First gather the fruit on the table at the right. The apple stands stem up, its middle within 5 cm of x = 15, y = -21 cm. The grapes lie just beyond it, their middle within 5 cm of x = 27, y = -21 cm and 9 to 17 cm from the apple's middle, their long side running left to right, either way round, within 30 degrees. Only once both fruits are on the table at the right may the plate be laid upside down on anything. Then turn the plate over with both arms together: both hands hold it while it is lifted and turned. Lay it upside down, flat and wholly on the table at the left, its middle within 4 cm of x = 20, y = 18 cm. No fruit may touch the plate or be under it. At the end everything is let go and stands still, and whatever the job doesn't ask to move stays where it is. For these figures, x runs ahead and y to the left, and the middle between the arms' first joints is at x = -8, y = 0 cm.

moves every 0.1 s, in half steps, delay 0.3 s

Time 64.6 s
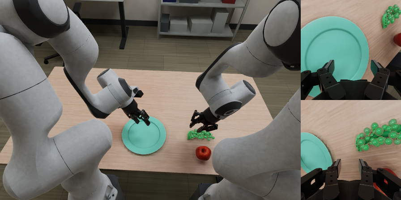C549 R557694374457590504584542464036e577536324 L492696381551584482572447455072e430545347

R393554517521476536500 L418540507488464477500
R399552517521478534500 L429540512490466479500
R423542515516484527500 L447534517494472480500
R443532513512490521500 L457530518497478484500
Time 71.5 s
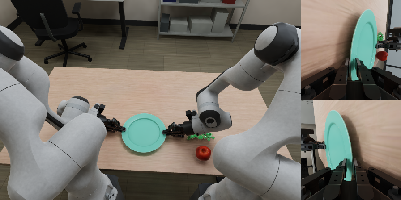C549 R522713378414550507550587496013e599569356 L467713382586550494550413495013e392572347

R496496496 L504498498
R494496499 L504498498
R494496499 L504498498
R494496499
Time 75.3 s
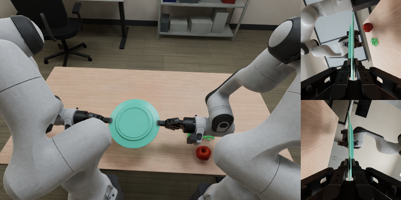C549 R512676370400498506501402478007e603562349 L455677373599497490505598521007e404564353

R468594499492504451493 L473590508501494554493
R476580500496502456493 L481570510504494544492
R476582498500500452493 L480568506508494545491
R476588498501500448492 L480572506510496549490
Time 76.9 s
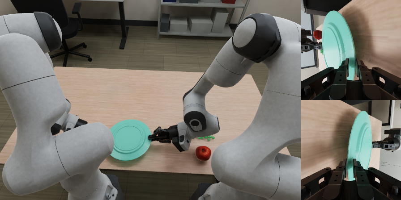C549 R503706366414551506449414507012e580561355 L445711370585552490448586501014e415562358

R487546509504500482490 L493510513512498517490
R489542509505498484490 L493508513509498513490
R491536511505498486490 L497502514509498511490
R493530513505498488490 L499496514509498507490
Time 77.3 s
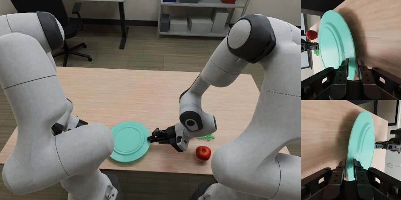C549 R502709365417556505444417507013e577561356 L444714369582557490443582502015e416562359

R493528513505500490490 L499494514509498507490
R493526513505500490490 L501494514508498505490
R495526512505500492490 L501494514508498505490
R495526512505500492490 L501492516508498505490
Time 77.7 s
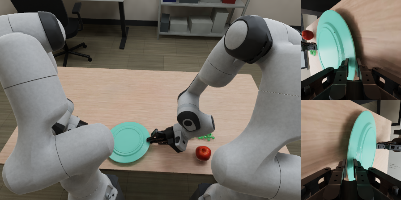C549 R501711365419558505442419507013e575562357 L444715369580559491441580502015e416562359

R495524512505500492490 L501492516508498505490
R495524512505500492490 L501492516510498505490
R495524512505498492490 L501492516510498505490
R495524512505498492490 L501492516508498505490
R495524512505500492490 L501492516508498505490
R495524512505500492490 L501492516508498505490
R495524512505500492490 L501492516508498505490
R503522512505500492515 L491490517508498505514
R513520511505500492515 L483488517508498505513
R525520510505500492515 L471488519508498505513
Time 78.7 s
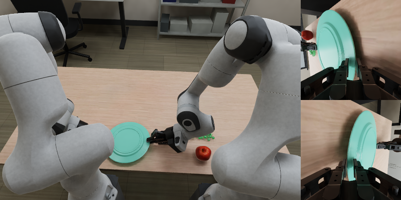C549 R501711365419559505442419507013e575562357 L443715369580560491440580502015e416562359

R537520509505500492512 L458488520508498505511
R557510509505500492500 L436482522509498507500
R573502508505500492500 L420474523509498507500
R585466507505500492500 L410442526511498507500
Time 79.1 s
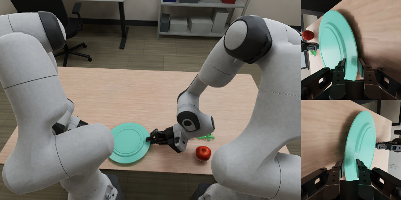C549 R501711365419559505442419507027e575562357 L444715369580559490441581502026e417562359

R591430508503502492500 L408410528508498505500
R591400508503502492500 L410382530508498505500
R589378506505502492500 L412366530509498507500
R570404502505502492500 L434396526509496507500
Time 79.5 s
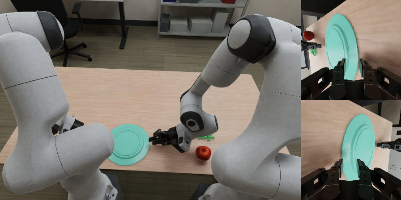C549 R506710365419559504441419506028e577560355 L438712369580559491441581503028e416560357

R552436499505502492500 L456430520509496507500
R536468499503504492500 L475462512506496505500
R526488500501502494500 L482480506504498504500
R522498504501504494500 L480488506504498504500
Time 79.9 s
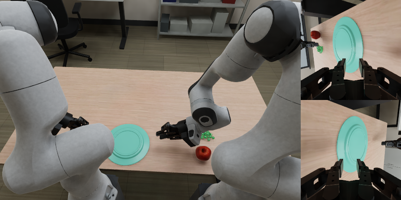C549 R515696366419559504441419505028e579547343 L428698371580560491440580504028e418551349

R521502508 L479488510505498506500
R521502508 L479488510506498505500
R519502508 L483490512504500504500
R515502507 L491492509
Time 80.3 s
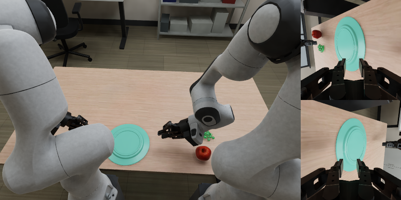C549 R516693364420560504440420505028e577543337 L428695371580560492440580503028e419549347

R508502505 L496498504
R502502502
L502504500
L500504498
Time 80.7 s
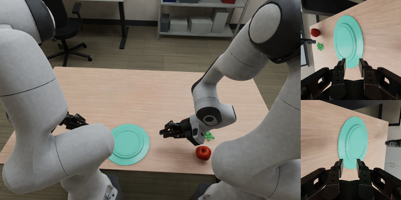C549 R518693365421561506439421505028e577542336 L425694372579562494439579504028e420547346

L500504498
L500504498
L500504498
L500504498
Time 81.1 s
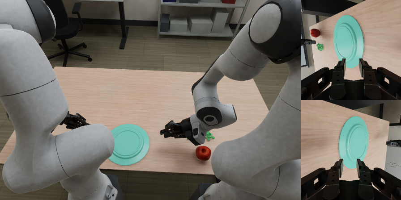C549 R519693365422562506438421505028e577542336 L426693373578562494438579505028e420547346

L500504498
L500504500
hold
hold
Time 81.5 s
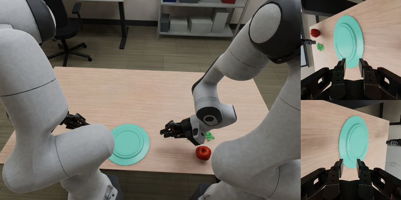C549 R519693365422562506438421506028e577542336 L426694373578562494438579505028e420547346

hold
hold
hold
hold
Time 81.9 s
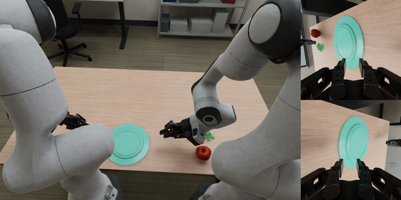C549 R518693365422562506438421506028e577542336 L426694372579561493439579505028e420548346

hold
hold
hold
hold
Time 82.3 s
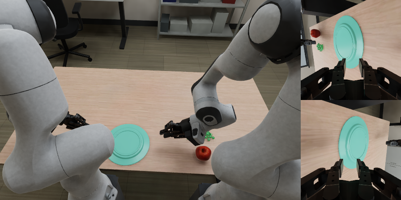C549 R518693365422562506438422505028e577542336 L425694372579561493439579505028e420548346

hold
hold
hold
hold
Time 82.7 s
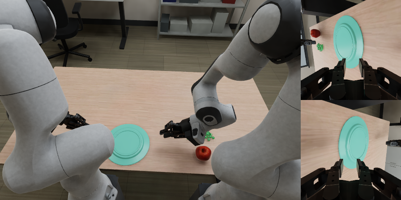C549 R518693365422562506438422505028e577542336 L425694373579561493439579505028e420548346

hold
hold
hold
hold
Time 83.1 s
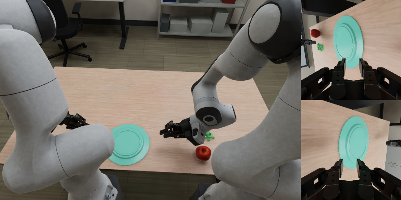C549 R518693365422562506438422505028e577542336 L425694373579561493439579505028e420548346

hold
hold
hold
hold
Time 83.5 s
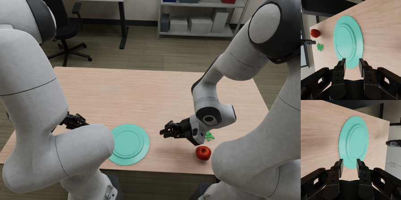C549 R518693365422562506438422505028e577542336 L425694373579561493439579505028e420548346

done
